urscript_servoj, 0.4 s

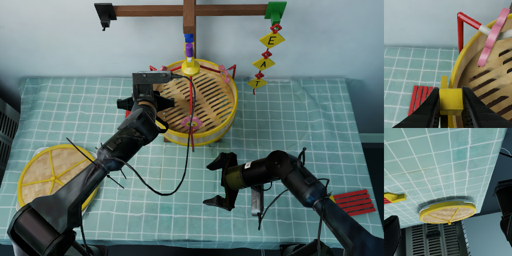R joints 25 75 -47 50 56 102, 181 -50 188, -2 69 -72, -98 14 16, 93. L joints -36 93 -82 41 50 -57, 412 121 271, 76 10 -65, 6 -99 -8, 17. Camera 0 -10 949, 41 1 -91, 0 -100 -1
servoj([0.4368, 1.3111, -0.8138, 0.8640, 0.9696, 1.7792]) # right
rq_move(15) # right
servoj([-0.6354, 1.6209, -1.4288, 0.7175, 0.8649, -0.9870]) # left
rq_move(211) # left

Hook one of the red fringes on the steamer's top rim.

servoj([-0.6293, 1.6012, -1.3748, 0.7501, 0.8356, -1.0329]) # left
rq_move(250) # left
